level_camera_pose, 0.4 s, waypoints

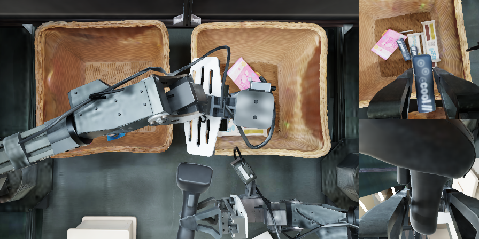R 11 560 -168, -100 2 -1, 2 100 -1, 37. L 86 521 44, 56 83 1, -6 5 -100, 23. Camera 801, 0 100 5, 100 0 0
R503640208400502499502600499037 L522630261556583501494505400023

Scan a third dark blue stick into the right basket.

R503640208400502499502600499000 L527645268547588500495503400000
